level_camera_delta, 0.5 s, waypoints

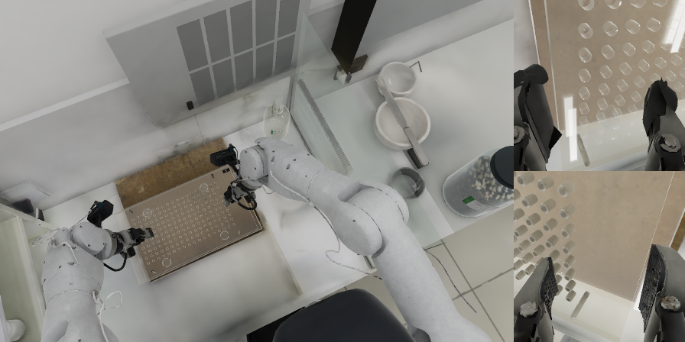R -64 1096 305, -35 93 -14, 80 37 47, 61. L -328 1095 186, 30 93 23, 80 -37 46, 61. Camera 1183, 0 94 34, 100 0 0

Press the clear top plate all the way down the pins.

R493520492499498502497 L508518505501502499498
